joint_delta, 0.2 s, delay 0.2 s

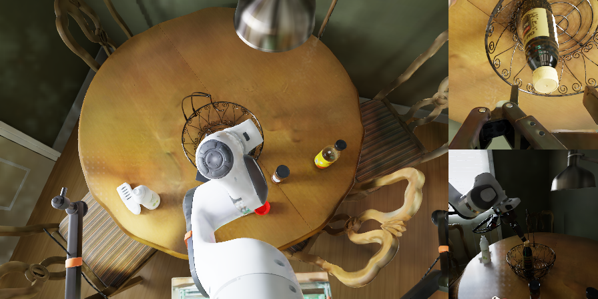R joints -16 -15 24 -152 -19 163 43, 511 61 254, 43 -13 -89, 29 96 0, 70. Camera 220 91 1004, 33 0 -94, -2 -100 0

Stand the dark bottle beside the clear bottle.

R465533523509451523536501
